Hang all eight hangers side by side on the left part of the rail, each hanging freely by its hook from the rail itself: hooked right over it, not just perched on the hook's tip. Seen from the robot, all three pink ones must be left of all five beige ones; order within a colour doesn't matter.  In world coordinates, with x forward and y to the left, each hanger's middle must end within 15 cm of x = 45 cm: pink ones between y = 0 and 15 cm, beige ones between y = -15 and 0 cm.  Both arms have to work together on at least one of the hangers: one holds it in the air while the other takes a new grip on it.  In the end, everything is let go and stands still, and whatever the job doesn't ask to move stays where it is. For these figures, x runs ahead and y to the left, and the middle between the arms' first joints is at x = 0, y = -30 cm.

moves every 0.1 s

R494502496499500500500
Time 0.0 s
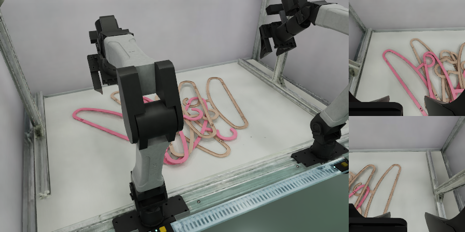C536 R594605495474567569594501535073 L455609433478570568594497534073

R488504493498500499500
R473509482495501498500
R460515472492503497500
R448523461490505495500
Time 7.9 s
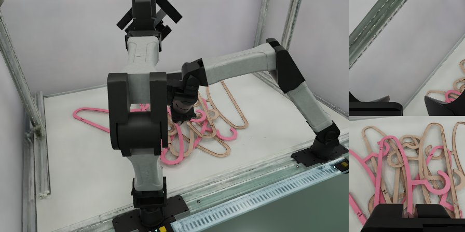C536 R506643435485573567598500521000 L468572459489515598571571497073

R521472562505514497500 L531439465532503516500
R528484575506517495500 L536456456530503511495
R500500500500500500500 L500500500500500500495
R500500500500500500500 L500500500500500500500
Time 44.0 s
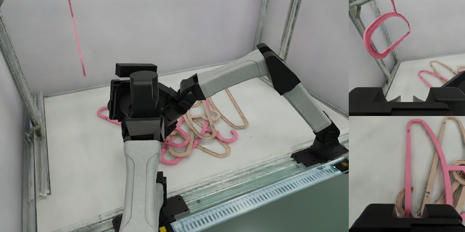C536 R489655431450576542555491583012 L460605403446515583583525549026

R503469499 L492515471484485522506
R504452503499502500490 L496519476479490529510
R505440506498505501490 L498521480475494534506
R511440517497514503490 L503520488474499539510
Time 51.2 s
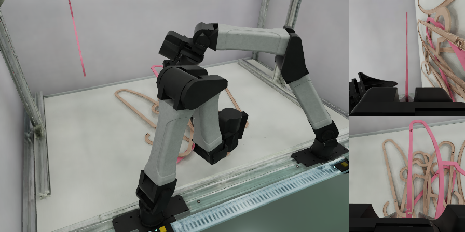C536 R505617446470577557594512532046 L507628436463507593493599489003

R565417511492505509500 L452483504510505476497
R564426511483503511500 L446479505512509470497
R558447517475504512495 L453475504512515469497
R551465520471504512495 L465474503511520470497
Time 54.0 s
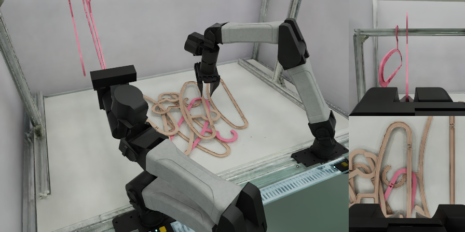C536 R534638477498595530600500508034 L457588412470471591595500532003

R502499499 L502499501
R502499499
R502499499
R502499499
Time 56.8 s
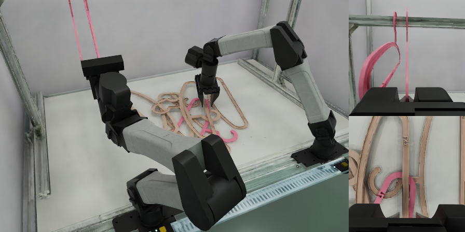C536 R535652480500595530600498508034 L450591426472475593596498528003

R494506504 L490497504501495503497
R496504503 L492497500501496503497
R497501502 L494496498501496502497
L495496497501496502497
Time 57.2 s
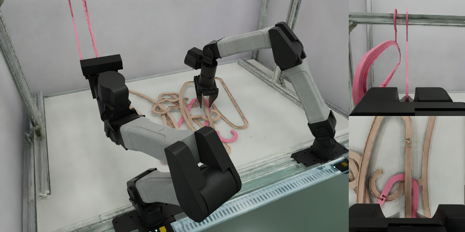C536 R534654480498595531600499508034 L449591428472476593596498529003

L495497497500496502497
L495497497500496502497
L495497497500497502497
L496497497500497502497
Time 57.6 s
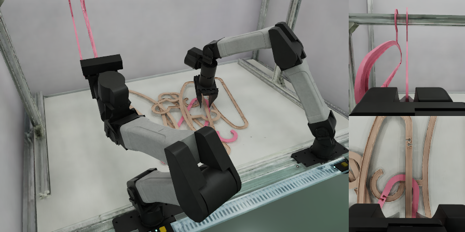C536 R534654480498595531600500508034 L448591428470476592595498530003

L497497498
L498498498
L499498498
hold
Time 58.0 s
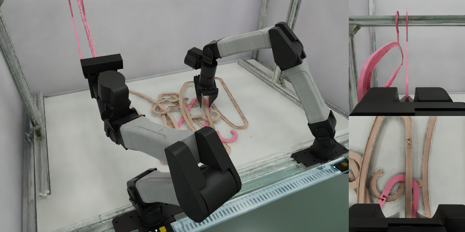C536 R534654480498595531600500508034 L447590427469475592595500532003

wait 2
L500502500
L500503501
L500503501
L500503501
L500503501
L500503501
R501499500499500499495 L500502502
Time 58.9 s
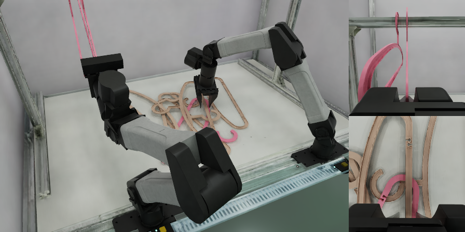C536 R534654480498595531600500508033 L448590427469474592595500532003

R501499500499500499495 L499502503
R501499500499500499468 L498501504
R500499500500500500473 L497499504498500499497
R499499500500500500484 L499493499496501498497
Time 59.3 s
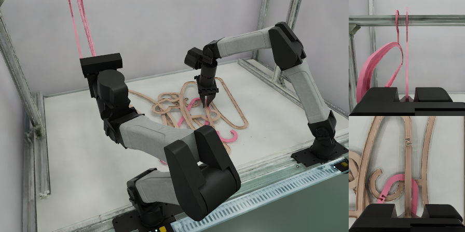C536 R534654480499595531600499508012 L447590428469476592595499532003

R499499500500500500488 L501489494494501497497
R499498500500500500488 L504487489491502497497
R499496500500500500488 L506488484489502496497
R499488500 L508486483488502496497
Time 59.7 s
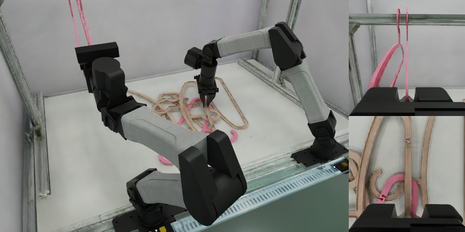C536 R534653480499595530600499508012 L448587424468486594595498532003

R499481500 L509484483489503496497
R498466500500500501490 L509484483489502496497
R497455499500499502490 L509483483489502497497
R487448496500499508490 L510484483490502497497
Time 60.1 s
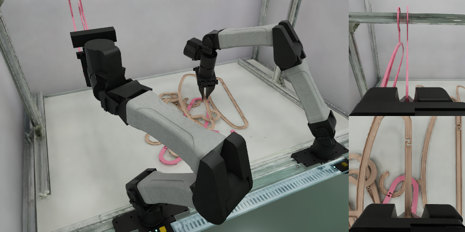C536 R532643482496595532600501508012 L450582418468500595595497532003

R479446492498499514490 L509485484490502497497
R461448486496498524490 L507489486491502498497
R444446481495497534490 L507493489491502498497
R428443478495496542490 L506499494493503498497
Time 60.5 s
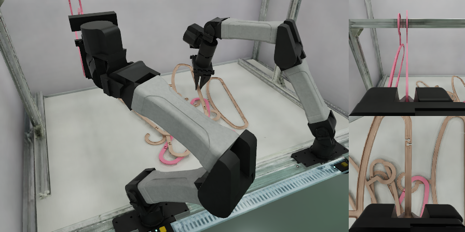C536 R524633481481594529598517508012 L452575412467507594594498533003

R415433480496496550490 L504504497494503497497
R405421479497495556490 L503507499496503498515
R403414478497494559490 L502507501497502498515
R411417477496494555490 L502507501498502498514
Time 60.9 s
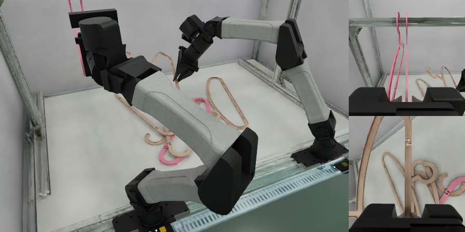C536 R499622478443578525582557509012 L453575411468510594595499532019

R421421478496493551490 L502506499498502498500
R440432480497494541490 L505509493498502498500
R455446482497495533490 L508511487499502498500
R473464485497496522490 L520517487501503496500
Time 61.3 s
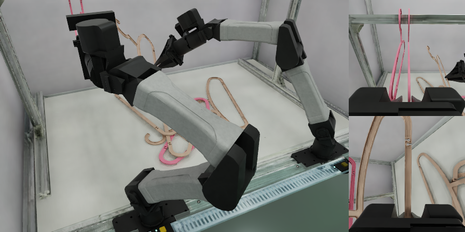C536 R483608476420556523559580510012 L452576410467512594594498533018

R484477486497496514490 L531526489503505494500
R490483487498496509490 L542537501505508489504
R493486487499497507490 L545543511506509483500
R493488488499497506490 L542542519507509478518
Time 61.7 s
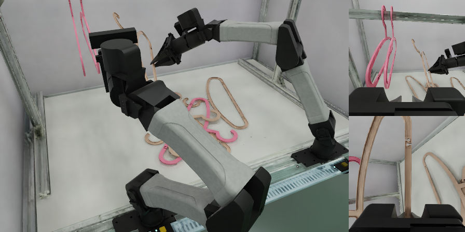C536 R481606476417551522553584509012 L469584408481507598598492519026

R494488488499497506490 L532537518508503477516
R495489489499497505490 L524528516510497477523
R497491491499498504490 L522522516512495477514
R499491495500499503490 L517516513513493477513
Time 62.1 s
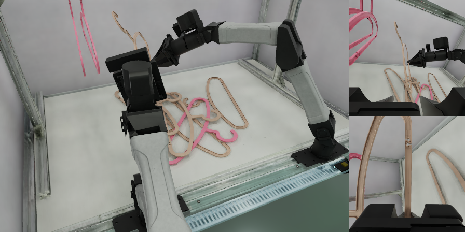C536 R479605473414548519550586509012 L485595413497506600596472505055

R501491498 L511514512513491477500
R502490500 L503507509512490481500
R503490500 L500502507511491484500
R503491500 L495497505509492488500
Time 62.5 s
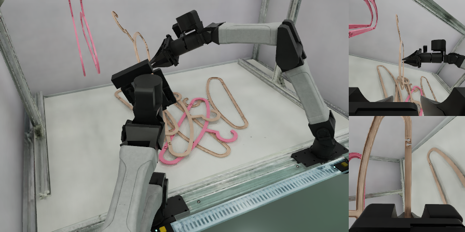C536 R478605473414548519550586509012 L491599415496501600591459504057

R503492500 L494496504507493492500
R502494501 L495498504505495494500
R501498501 L497501503504497495500
R500502502 L498502503503498496500
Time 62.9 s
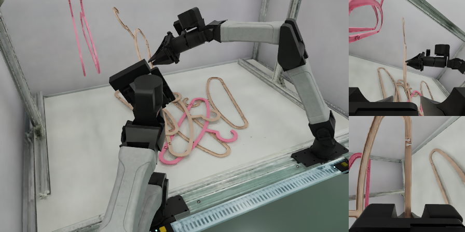C536 R479602473413546519548587510012 L489597415491497600589454507057

R500503502 L499503503502498496500
R500503501 L500503503502499497500
R500503502 L500501502
R500503502
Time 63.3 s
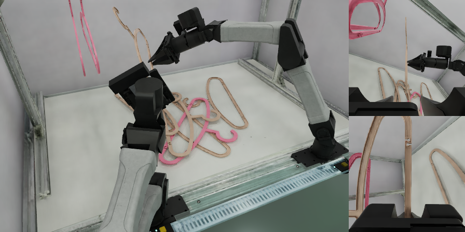C536 R479602473413546519548587510012 L489598416489496599587452508057

R500503501
R500503501
R500503501
R500503501
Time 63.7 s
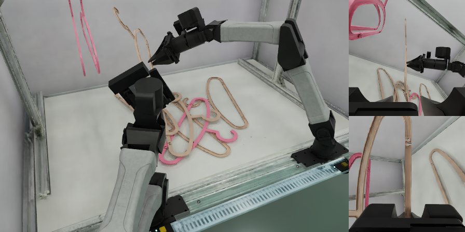C536 R479602473413546519548587510012 L489598416489495599587451507057

R500503501
R500503501 L500502501
R500503501 L500504503
R500502501 L500506509499499500500
R500502501 L500507514
R500502500 L498506520
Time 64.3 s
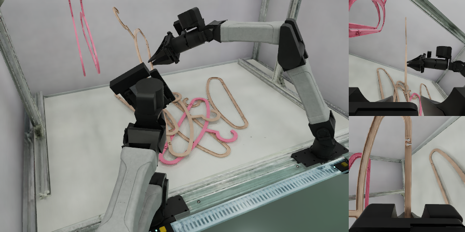C536 R479602473413546519548587510012 L489599419489495599587451507057

R500502500 L497504524500499501500
R500502500 L496500522
R500502501 L498496519
R500502501 L500493513503502500460
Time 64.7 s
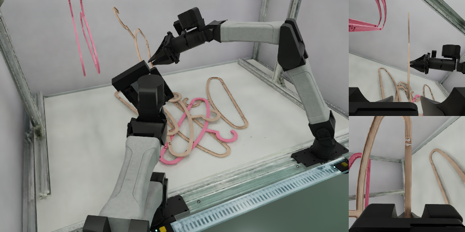C536 R479602473413546519548587510012 L488601424486497599587452511057

R500502500 L501494510502502500460
L502496506501502500460
R500502501 L501498504500502500478
L501499503
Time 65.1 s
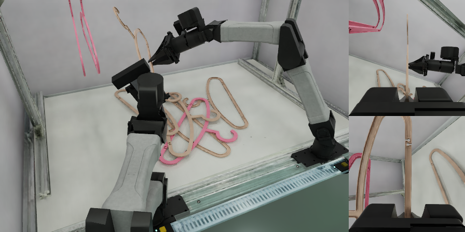C536 R479602473413546519548587510012 L488600426487495599587451509003

L500499503
L500499503
L500499502
hold
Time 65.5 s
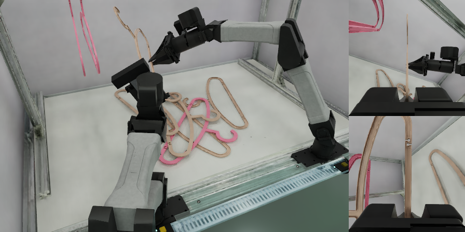C536 R479602473413546520548587510012 L488600427488495599587451508003

R499502499
R499502499
R499501499
R499501498
R499501498500499500534
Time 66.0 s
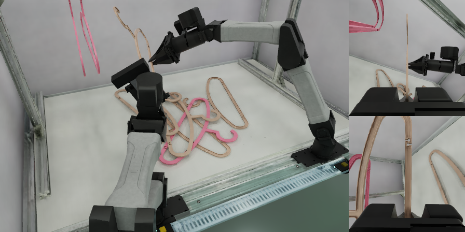C536 R479602473414546520549587510012 L488600427488495599587451508003

R499501499500499500534
R499501498500499500531
R499501498500499500509 L500498499
R499501498 L500497498
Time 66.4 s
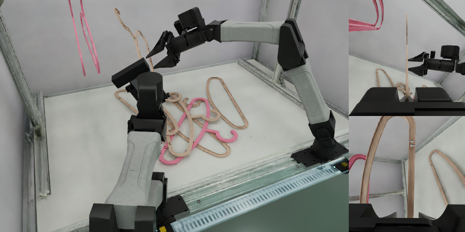C536 R479602473414546520549587510046 L488600427488496599587451508003

R499501498 L500497499
L500498499
L500498499
R502499499
R506498500
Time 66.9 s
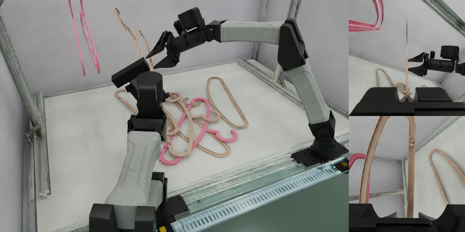C536 R479602473413546519548587510046 L488600427488496599587451508003

R517493502
R528489504500501499500
R541491515502504497500 L499498500500498502497
R550485527504507498500 L500497501499496503497
